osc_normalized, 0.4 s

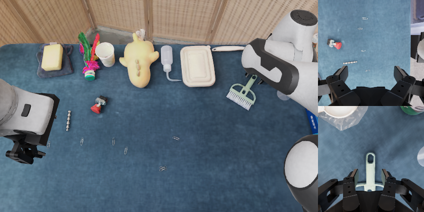R 701 -360 43, 0 -1 -100, -48 -88 1, 45. L 327 249 305, -1 -1 -100, -100 -1 1, 85. Camera 233 -34 834, 35 4 -93, 12 -99 0

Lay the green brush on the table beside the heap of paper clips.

[-0.030, 0.021, -0.032, 0.002, -0.001, -0.010, -0.05, 0.000, 0.000, 0.000, 0.000, 0.000, 0.000, -1.00]
